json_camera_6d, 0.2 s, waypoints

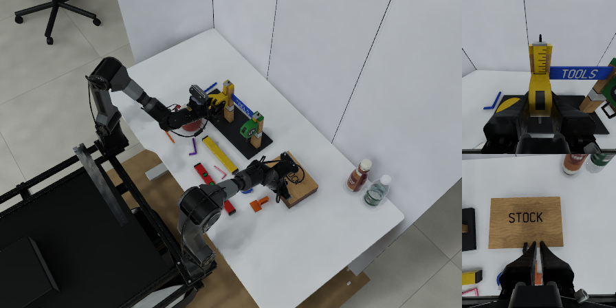R 175 106 1350, 41 24 88, 54 72 -45, 6. L -47 -186 1457, 72 -36 59, 65 65 -40, 30. Camera 1291, 0 -52 -85
{"right": {"position": [0.175, 0.106, 1.350], "rotation": [0.738, -0.656, -0.162, 0.538, 0.715, -0.446], "gripper": 0.006}, "left": {"position": [-0.047, -0.186, 1.457], "rotation": [0.236, -0.668, -0.706, 0.648, 0.650, -0.398], "gripper": 0.030}}

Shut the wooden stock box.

{"right": {"position": [0.166, 0.085, 1.304], "rotation": [0.728, -0.661, -0.182, 0.540, 0.717, -0.441], "gripper": 0.040}, "left": {"position": [-0.045, -0.189, 1.454], "rotation": [0.231, -0.660, -0.715, 0.642, 0.656, -0.397], "gripper": 0.052}}
